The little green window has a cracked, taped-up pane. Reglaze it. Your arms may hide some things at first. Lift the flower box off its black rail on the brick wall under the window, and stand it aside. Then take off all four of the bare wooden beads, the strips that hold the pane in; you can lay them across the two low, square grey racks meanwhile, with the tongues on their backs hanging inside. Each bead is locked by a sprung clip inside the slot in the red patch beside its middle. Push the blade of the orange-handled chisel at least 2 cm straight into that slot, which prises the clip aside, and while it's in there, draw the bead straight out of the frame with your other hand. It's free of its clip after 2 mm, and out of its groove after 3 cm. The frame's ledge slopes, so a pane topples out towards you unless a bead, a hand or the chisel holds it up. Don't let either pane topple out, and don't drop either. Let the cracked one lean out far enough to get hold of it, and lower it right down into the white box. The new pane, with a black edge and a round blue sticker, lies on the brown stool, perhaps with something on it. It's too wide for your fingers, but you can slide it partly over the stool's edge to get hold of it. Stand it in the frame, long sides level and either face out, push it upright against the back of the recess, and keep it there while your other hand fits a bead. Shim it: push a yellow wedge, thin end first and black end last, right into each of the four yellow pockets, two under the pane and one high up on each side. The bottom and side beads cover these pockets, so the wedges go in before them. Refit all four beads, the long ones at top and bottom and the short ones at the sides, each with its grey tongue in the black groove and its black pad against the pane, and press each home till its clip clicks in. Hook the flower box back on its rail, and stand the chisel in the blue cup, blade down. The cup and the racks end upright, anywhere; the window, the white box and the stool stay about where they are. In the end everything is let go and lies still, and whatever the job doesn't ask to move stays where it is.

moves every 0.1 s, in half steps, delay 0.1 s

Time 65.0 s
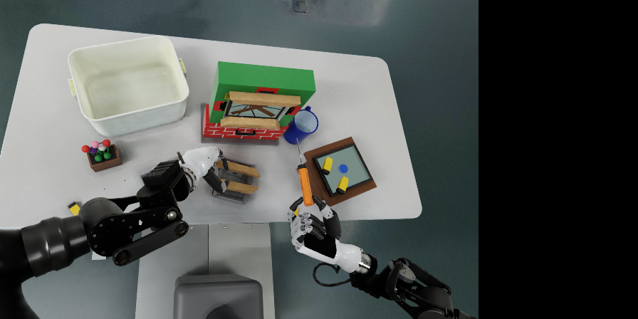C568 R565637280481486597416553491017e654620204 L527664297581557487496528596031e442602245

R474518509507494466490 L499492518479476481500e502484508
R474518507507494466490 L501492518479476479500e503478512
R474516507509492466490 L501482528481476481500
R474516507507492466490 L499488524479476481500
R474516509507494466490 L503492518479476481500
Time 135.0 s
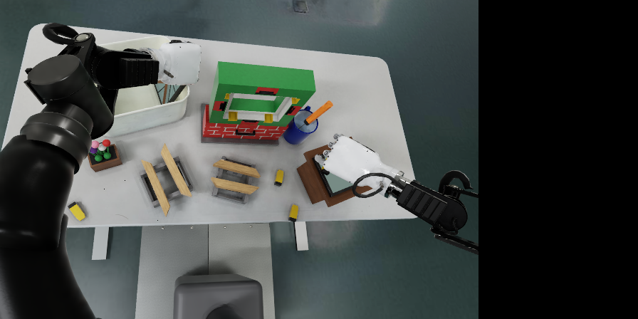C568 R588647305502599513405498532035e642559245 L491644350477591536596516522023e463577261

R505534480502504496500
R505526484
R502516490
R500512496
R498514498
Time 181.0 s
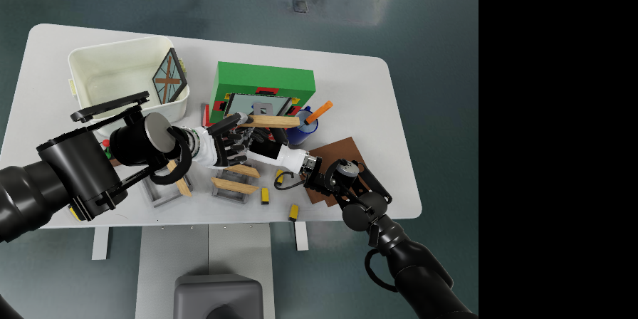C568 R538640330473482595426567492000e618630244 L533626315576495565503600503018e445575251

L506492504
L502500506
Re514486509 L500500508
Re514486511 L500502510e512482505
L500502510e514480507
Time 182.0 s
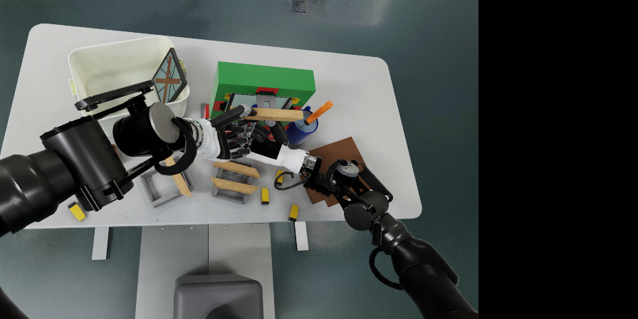C568 R538640330474482595426566492000e619629245 L533624317576495565503600504018e448570252

hold
hold
L498502502
L498502502498500502490
hold
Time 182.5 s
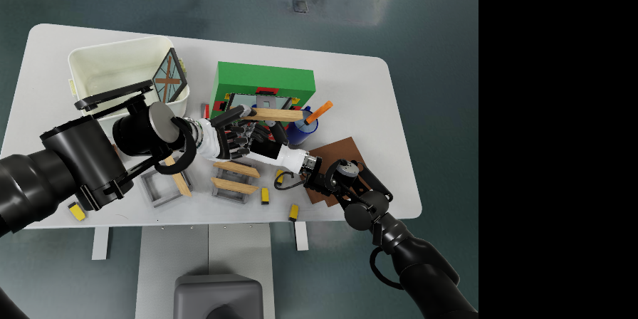C568 R538640330474482595426567492000e619628245 L533625317576496565503600504018e448570252

hold
hold
hold
L498502504
L498502506
L498500508
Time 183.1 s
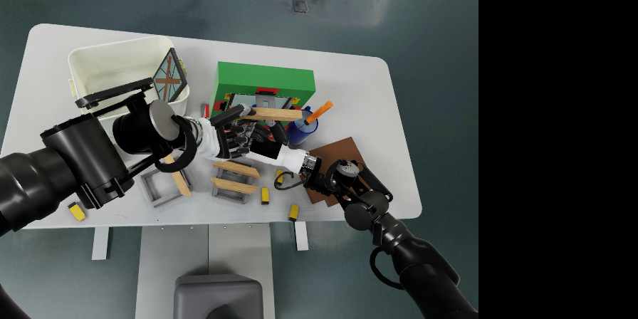C568 R538640330474482595426566492000e619628245 L533625318576496565502600503018e449570252

L500500508
L500500506
L500500508e510488502
L500500510e512486505
L498500510
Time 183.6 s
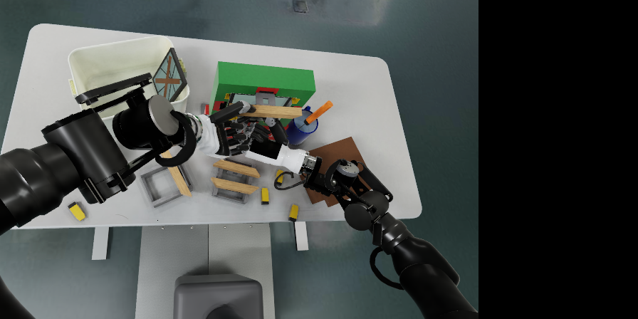C568 R538640330474482595426566492000e619628245 L533625320576496565503600503018e450569253

L498500504
hold
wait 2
L497502512
L497502520
L497502516
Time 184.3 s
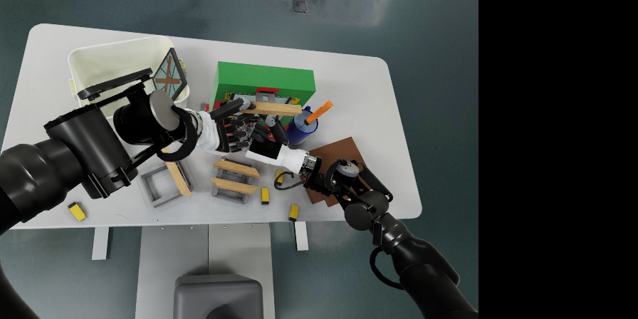C568 R538640330474482595426566492000e619628245 L533625321576496565502600503018e451568254

L497502514
L497500514
L497502514
L497502512
L497502512
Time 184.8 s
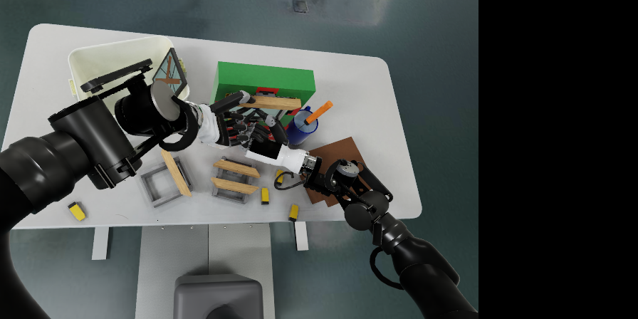C568 R538640330474482595426566492000e619628245 L533625325576496565502600503018e453569255

L497502512
L497500512
L498500510
L498502508
L498500506e506492500
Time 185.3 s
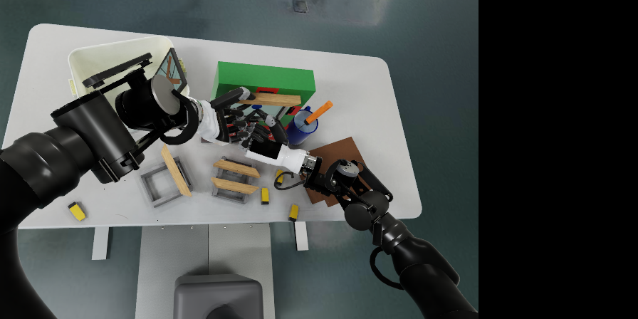C568 R539640330474482595426567492000e619628245 L533625326576497564502600502018e454569256

L496500506e506490500
L496500506
L496500506
L496500506
L496500506
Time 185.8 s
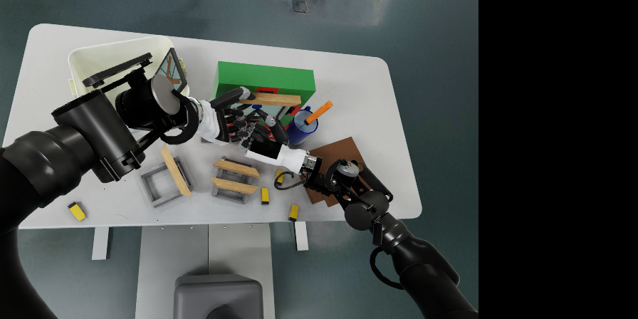C568 R539640330474482595426567492000e619628245 L533625326577496564503600503018e455568256

L496500506
L496500506
L496500506
L496500506
L496500506
L496500506
L496500500
L496500496
L496500494
L498500496
L498500496
L498502496
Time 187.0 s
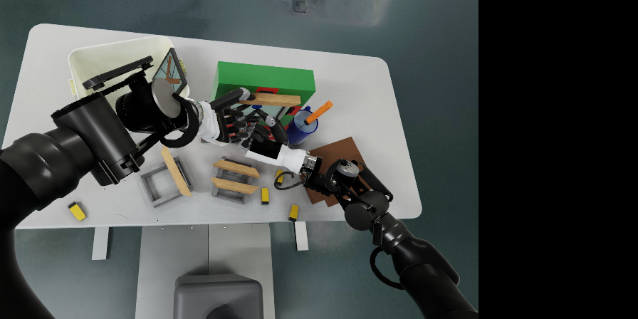C568 R539640330474482595426566492000e619628245 L533625326576496565502600504018e454568255

L498502496
L498502496
L498502496
L498502496
L498502496
L498502496
L498502496
L498502496
L498502496
L498502496
L498502496500500500520
L498502496500500500520
L498502496498502500512
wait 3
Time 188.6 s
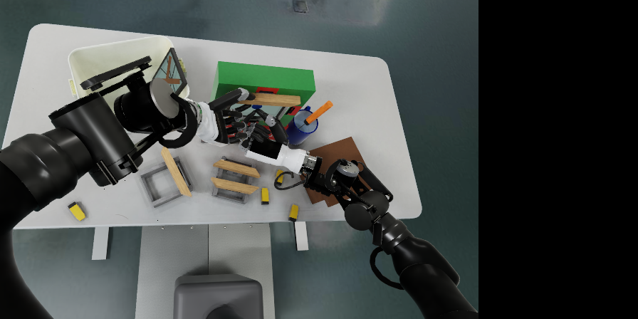C568 R539640330474482595426566492000e620629245 L532625326576496565502600503029e454568255

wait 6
R501500488500500498540 L500500500500498500509
R501500476500500498540 L500500500500498500509
R503502474500500498525 L500498500500500500506
R503504478500500498507
R501504482
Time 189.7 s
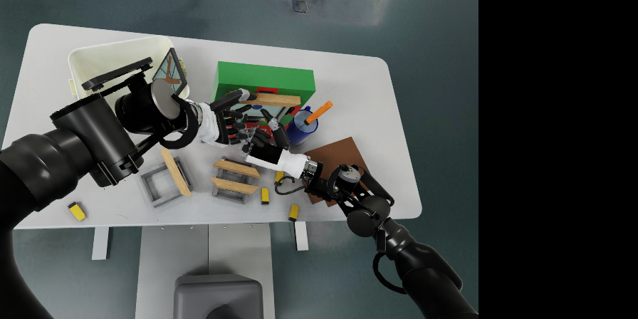C568 R539640326474481595426567493035e622630243 L533625325576496565502600503035e454568255

R501504484
R501504486
R501504486502498498500e514494499
R501506486e514494499
R503502488
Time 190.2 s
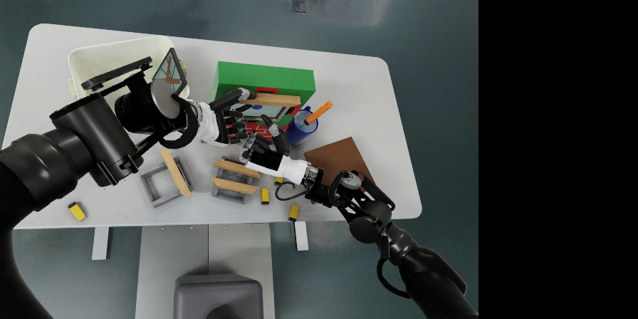C568 R539640323474481595427568493036e624630241 L532625325576496565502600504035e454568255

R500502492
R500504496
R498504496
R498504496
R498502496
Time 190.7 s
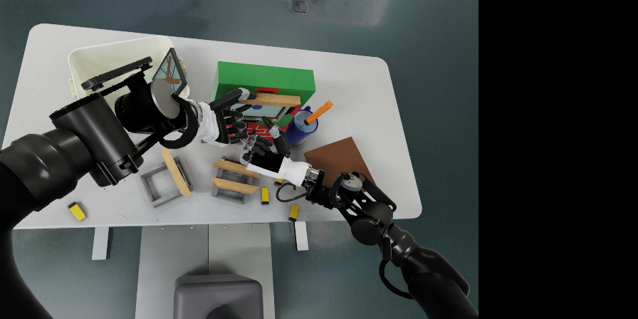C568 R539640322473480594427568494036e625630241 L532625325576496565502600504035e454568255

R500500498
hold
R500502492510494490500
R499502484523490479500
R501498486529490475500
R501496488531488477500
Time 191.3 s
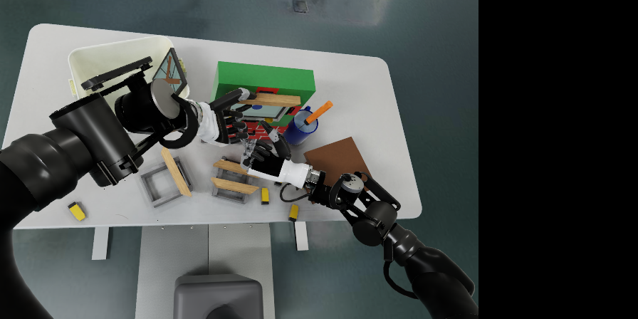C568 R539641320467474591434575498036e627628241 L532625325576496565502600504035e454568255

R501498488529488477500
R502502490529488477500
R503500488529488477500
R504502490529488475500
R504502490529486477500
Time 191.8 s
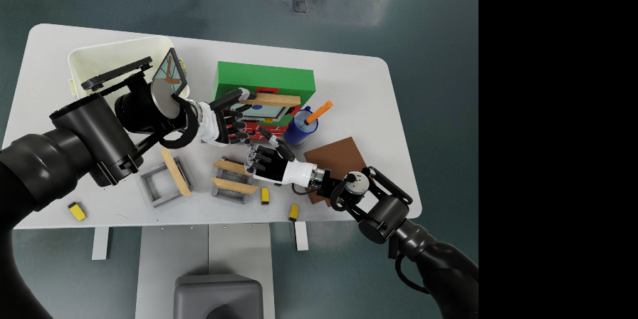C568 R539642316450460577451586513036e630624244 L532625325576496565502600504035e454568255

R502502490529486477500
R504506492529486477500
R504504492529486479500
R506504492529486479500
R504504492531486477500
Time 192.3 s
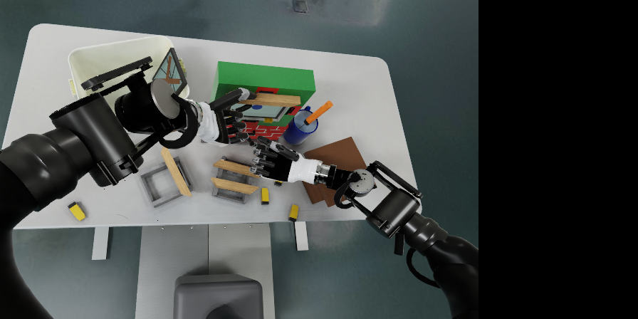C568 R539644312432454557466589531036e633619247 L532625325576496565502600504035e454568255

R506504494531486477500
R506504494529484479500 Le506490500
R506504496529484481500 Le506490500
R506504496531484481500 L504498498
R506504496531486479500e503470516
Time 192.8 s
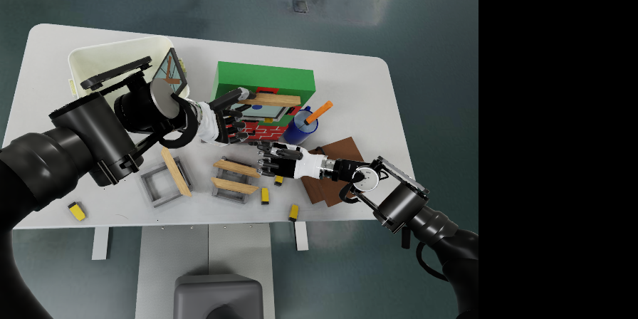C568 R540646310417456534476583550036e634614249 L532624326576496565502600504035e455567255

R506504496529486479500e503470514 L498504500
R504500494531482481500
R504500496531482481500
R508504498529484481500 L495500470
R508504498529484481500 L491502442498498498500
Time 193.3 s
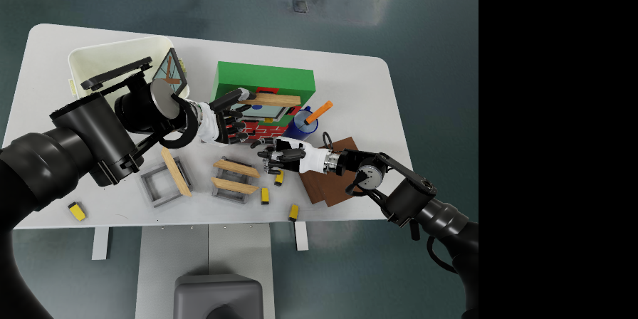C568 R542648308406466509481571568036e634608252 L533625324576496565502600504035e454567255

R508506496529482481500 L492514444489490487500
R506504496529482481500 L500522458481482477500
R508506498529482481500 L503534466475480475500
R508504494529482481500 L503538470475480477500
R508506496529482481500 L505540472475480477500
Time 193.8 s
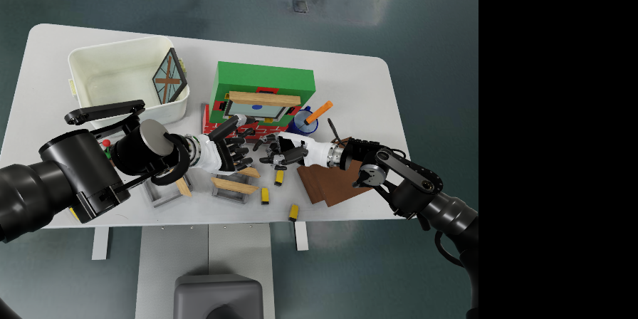C568 R544651306402484486479554581036e634604254 L533629313567494574518598491035e447570251

R508506496529482481500 L509540470475480477500
R508508496529482481500 L511542470475480477500
R508508496529482481500 L513542469473480477500
R510508496529482481500 L515544467473478477500
R510508498529480481500 L515542469475478477500
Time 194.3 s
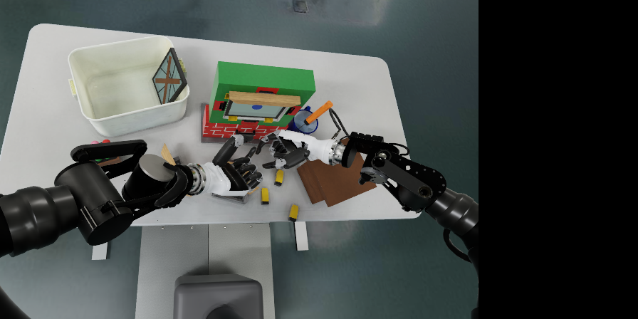C568 R547654305405507469473536589036e635599255 L536638307551499586542588477035e445579251

R510510498529480481500 L517544467475480477500
R510510496529482481500 L517544469475478479500
R510510496529482483500 L519542467473478479500
R510510498529480483500 L519540467473478477500
R512510499529480483500 L519542469475478479500
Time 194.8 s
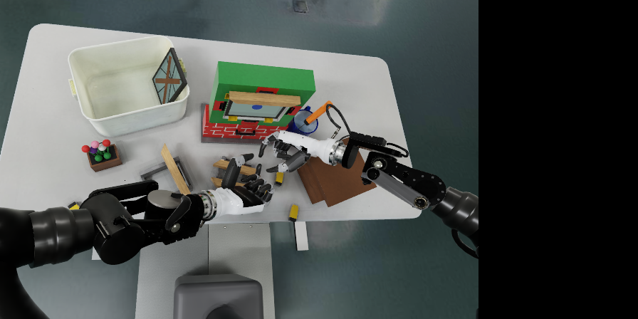C568 R550658304416533458462518591036e635595256 L540647300533510594564571470035e446591251

R510510498531480483500 L519542469473478479500
R512512499531480483500 L521540467473478477500
R510512498529480483500 L521540469473478479500e511566484
R512512499527480483500 L523538469473478479500
R512512497529480483500e504498498 L523540467473478479500
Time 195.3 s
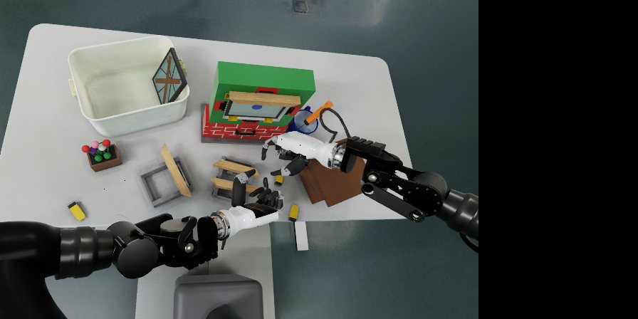C568 R553662303431557455447502585036e635593256 L545655294516526595582550472035e449605249

R512512499529480485500e506500496 L527538469473478479500
R512516497527480485500 L527538473473478479500
R514518497527478483500 L529536473473478479500
R514514499527478483500 L531534475473478479500e530574457
R514512501527478483500 L533532475475478479500e532576447
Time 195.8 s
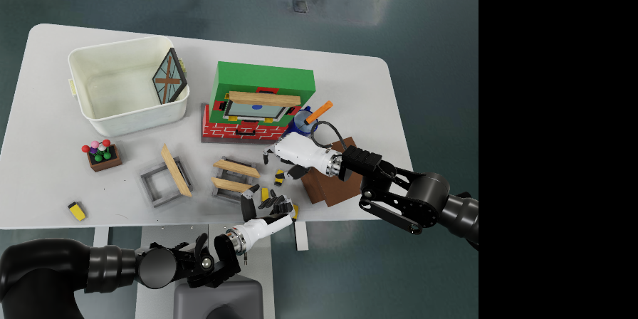C568 R557666303450577461431491572036e636591256 L551663289503545589595527482035e455620244

R514514501527476483500 L529542467471476481500
R514514501525478483500 L529536471473476481500
R514514501525478483500 L531532475475478481500
R516514501527476483500 L519520485486488489500e526538457
R516516501525476483500 L508506490496496498500e511524466
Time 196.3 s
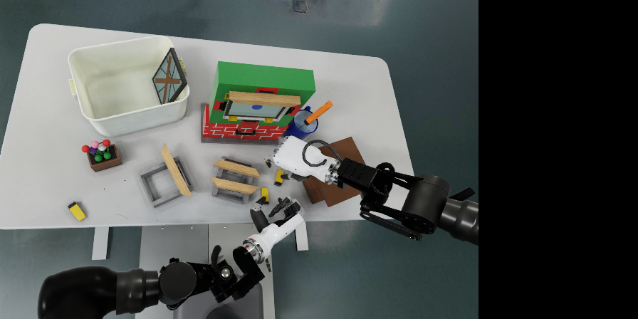C568 R562671303471592473416489553036e635590257 L557670285496562578600509498035e463633235

R516514503525476483500 L500508490
R514512503523478483500 L502502496
R506506500514486491500
R504504500512486493500
R508506502514484491500 Le501508484
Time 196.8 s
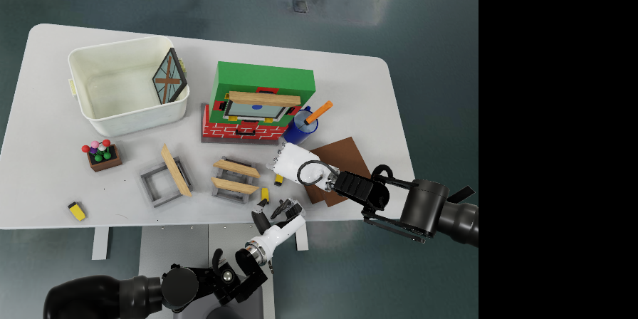C568 R566674304488598487407493535036e635588257 L558671283495564577600509499035e465636231

R506506502512486493500 Le501508482
R502502500508492496500 L500506494
R504502502508492494500
R504504500510488492500
R504504502510488492500
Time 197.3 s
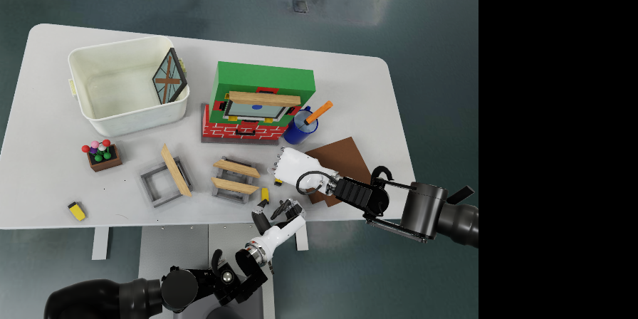C568 R568676304496600495403497524036e635588257 L558671283495564577600509499035e465637229

R504502500510488494500
R500500502506494498500
hold
hold
hold
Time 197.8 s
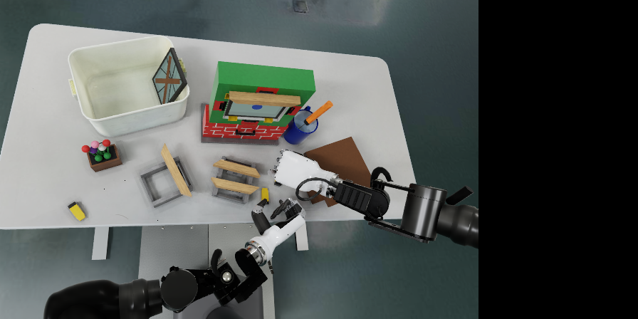C568 R568676304499600500402499518036e634588257 L558671283495564577600509499035e465637228

L498520502498498492500
L496538504497494488500
L492544502496492490500
L496534500496494492500
L498522498496498494500
L500516502e507508482
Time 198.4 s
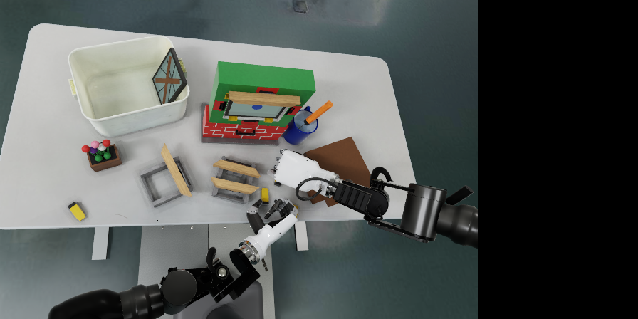C568 R568676304499600500402499518036e634588257 L557679284497565576600501503035e466639224

L500516504e509508484
L500518500
L502512502
L500510504
L502508502
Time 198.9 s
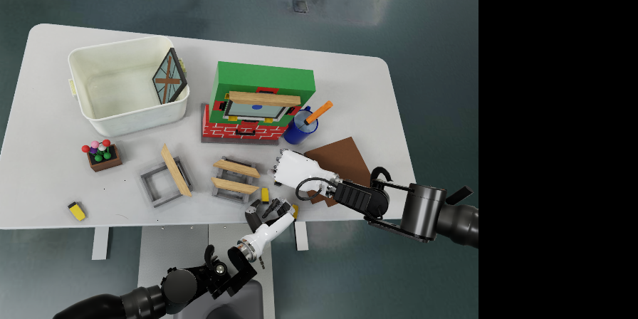C568 R568676304499600501402499518036e634588257 L556682285498566575600500503035e467641222

L500508502
L502508502
L500506502
hold
hold
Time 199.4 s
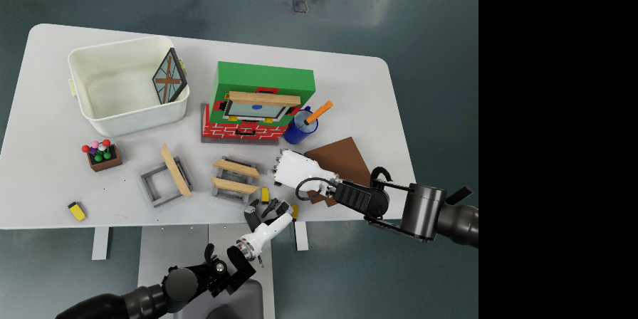C568 R568676304499600501402499518036e634588257 L556684286498566575600500503035e467641222

hold
L502498500500498500462
L502498500500498500462
L500500500500500500488
L500500500500500500487
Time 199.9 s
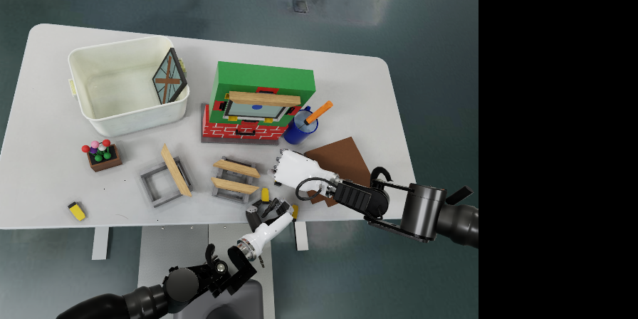C568 R568676304499600501402499518036e634588257 L557684286497566575600500503016e468641222

L500500500500500500487
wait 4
L498464500
L496428498498502500490
L470408511492506504490
L443410522488508509490
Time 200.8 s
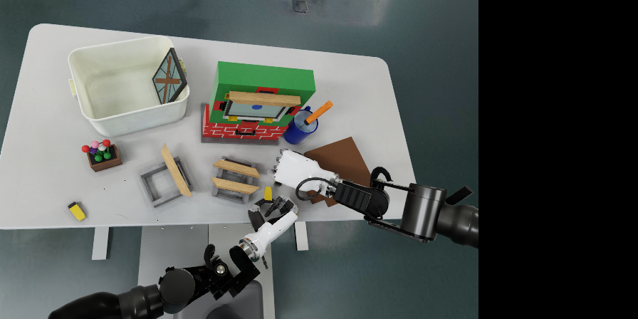C568 R568676304499600501402499518036e634588257 L556675285498568573600500502016e465639223

L436438539494502510490e458478504
L442472548498496506490e479496485
L446496538494494506490
L463498528498496504490
L468486537e496502492
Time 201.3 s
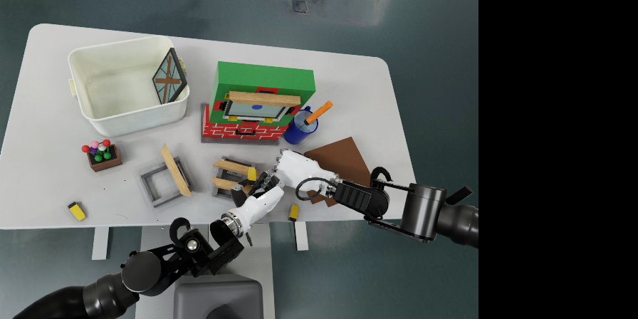C568 R568676304499600501402499518036e634588257 L542664295493572569600506503016e456635225

L464480548500498498490e500504492
L464482548500498496490
L477488533
L475484533504500498490
L476480535504498496490e508508492
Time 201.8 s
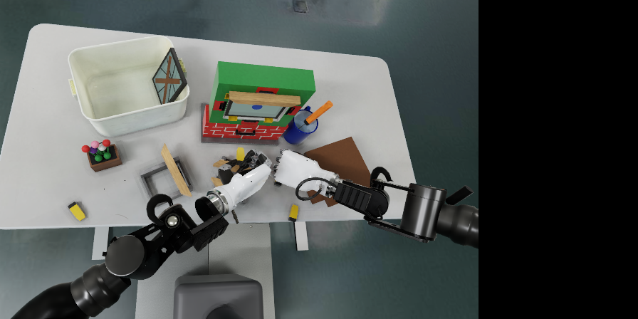C568 R568676304499600501402499518036e634588257 L534660306494572569600504505016e455634226

L474480535504498496490e515514489
L491492518
L491492516500500496490
L491490516
L491492512502498498490e512510495
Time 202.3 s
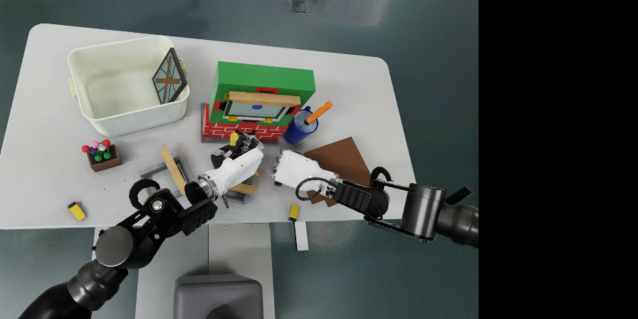C568 R568676304499600501402499518036e634588257 L530655313496570571600500506016e456635225

L495496512e516512493
L506504504502502500490
L502502508
L500500510
L501498512
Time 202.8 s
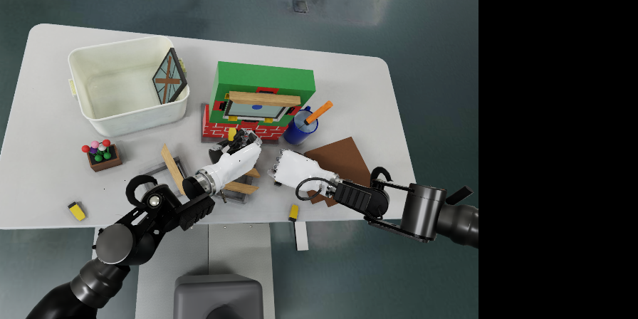C568 R568676304499600501402499518036e634588257 L528655315495569572600500506016e458636225

L501496512504500498490
L502496506e512506497
Le510506496
L504504498
hold
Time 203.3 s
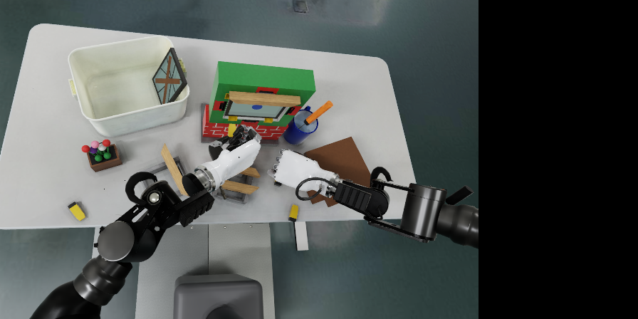C568 R568676304499600501402499518037e634588257 L528654317496568574600499507016e459636225

hold
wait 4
L502498506502498504490
L503498512504496508490
L503498520506498506490
L501498526508500502490
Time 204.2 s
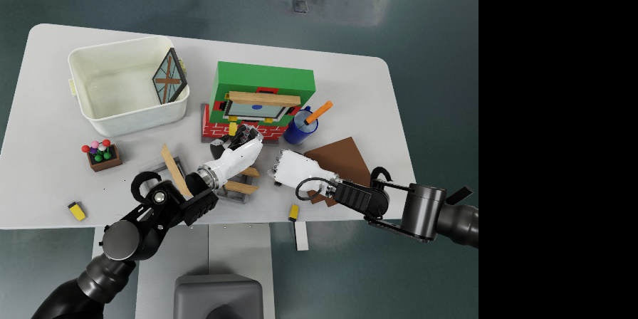C568 R568676304499600501402499518037e634588257 L529654319492566575600503508016e460636227

L499498526510500500490
L499500520512500501490
L499502516510500500490
L500502508
L500500506504500500490
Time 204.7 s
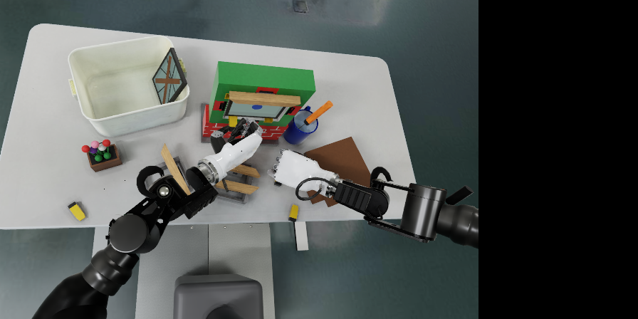C568 R568676304499600501402499518037e634588257 L529654324492559580600503508016e461636228

L500500508506500500490
L500500510506500500490
L499498512506500500490
L501498512508500500490
L502498506
